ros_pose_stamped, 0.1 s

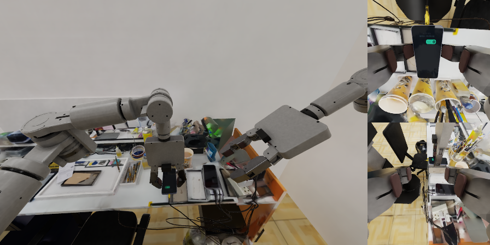R 391 -169 264, -1 71 -70, 100 1 0, 101. L 445 80 59, -1 -1 -100, -7 100 -1, 55. Base. Camera 53 1 635, 87 1 -49, 0 -100 -1
right_pose: {position: {x: 0.3905, y: -0.1689, z: 0.2639}, orientation: {x: -0.650, y: -0.655, z: -0.271, w: 0.276}}
right_gripper: {position: 0.1010}
left_pose: {position: {x: 0.4454, y: 0.0800, z: 0.0594}, orientation: {x: 0.033, y: -0.999, z: 0.004, w: 0.007}}
left_gripper: {position: 0.0552}
base: {forward: 0.0000, left: 0.0000, turn_left: 0.000}

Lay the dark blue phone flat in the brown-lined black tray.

right_pose: {position: {x: 0.3903, y: -0.1691, z: 0.2636}, orientation: {x: -0.650, y: -0.654, z: -0.270, w: 0.276}}
left_pose: {position: {x: 0.4459, y: 0.0408, z: 0.0501}, orientation: {x: 0.024, y: -1.000, z: 0.003, w: 0.004}}
left_gripper: {position: 0.0530}
base: {forward: 0.0000, left: -0.0001, turn_left: -0.003}
